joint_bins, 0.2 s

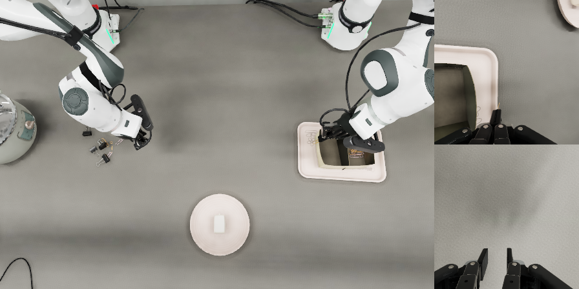R joints -29 29 51 -130 -17 146 -82, 466 -264 84, -10 19 -98, 89 45 0, 28. L joints -17 8 4 -136 -45 142 25, 497 344 141, 3 -44 -90, -2 -90 44, 2. Camera 835 42 1035, -34 -4 -94, -1 100 -4

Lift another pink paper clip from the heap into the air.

123 123 126 122 121 130 119 80 131 126 133 127 142 126 124 1
